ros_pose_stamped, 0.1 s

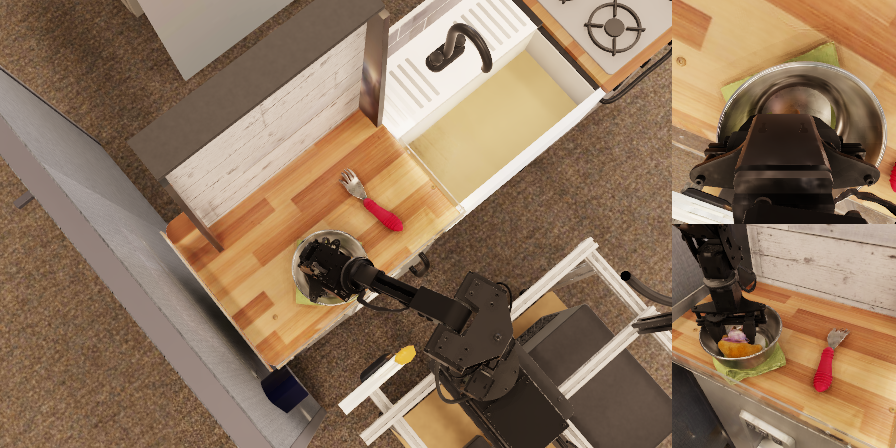R 250 90 34, 0 0 -100, 48 -88 0, 33. Camera 122 184 1194, 15 -13 -98, -63 -78 1
pose: {position: {x: 0.2502, y: 0.0901, z: 0.0336}, orientation: {x: -0.970, y: -0.245, z: 0.002, w: 0.000}}
gripper: {position: 0.0329}

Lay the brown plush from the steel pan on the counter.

pose: {position: {x: 0.2486, y: 0.0895, z: 0.0638}, orientation: {x: -0.970, y: -0.245, z: 0.003, w: 0.000}}
gripper: {position: 0.0000}
